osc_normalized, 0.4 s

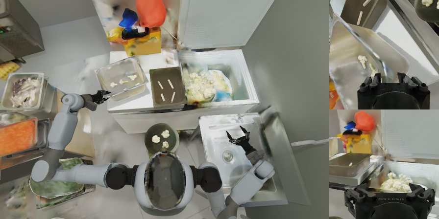R 303 -461 171, 90 36 -25, 37 -93 -1, 102. L 522 392 202, 55 -36 -75, -64 39 -66, 41. Camera 11 7 1212, 37 -1 -93, 1 -100 1

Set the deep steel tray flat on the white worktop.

[0.000, 0.000, 0.000, 0.000, 0.000, 0.000, -1.00, -0.001, 0.005, -0.146, 0.003, 0.005, 0.003, 1.00]
